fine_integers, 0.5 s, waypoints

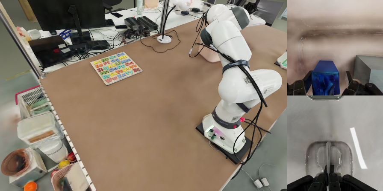R 465 -487 235, 0 1 -100, 97 -26 0, 5. L 452 -77 51, 0 -1 -100, -26 -97 1, 67. Camera -56 1134 766, 48 -44 -76, -62 -78 6
46501,-48745,23528,-24845,-19140,-59,489,45161,-7671,5137,31061,-4088,-27,6651

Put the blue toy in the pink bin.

46426,-47411,23429,-24875,-19137,-44,4,45093,-7494,15638,31082,-4147,-57,6559
